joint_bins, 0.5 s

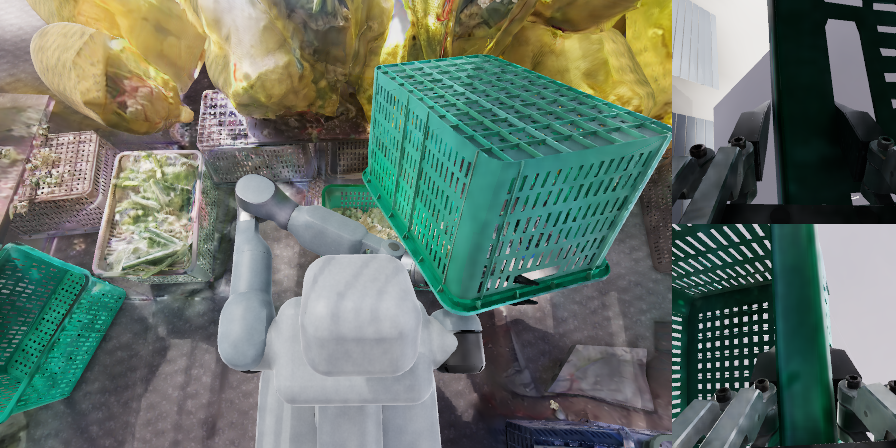R joints -59 78 65 94 91 33 -82, 289 -443 769, -6 11 99, 37 -92 13, 20. L joints -19 -86 62 -121 157 12 26, 78 -320 850, -34 -79 51, 70 15 70, 39. Camera -29 28 1497, 35 0 -94, -1 -100 -1

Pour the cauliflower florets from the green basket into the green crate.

128 126 129 127 122 131 133 0 128 133 124 131 118 139 122 0
